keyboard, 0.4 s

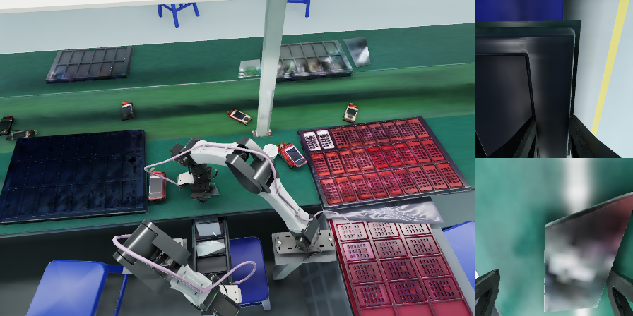R -138 917 412, 3 98 -17, 0 17 99, 89. L -94 993 47, 0 100 0, 12 0 -99, 26. Camera 938, -1 85 53, 100 1 0

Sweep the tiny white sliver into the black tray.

R> d1 r1 s13 q1 L> x26
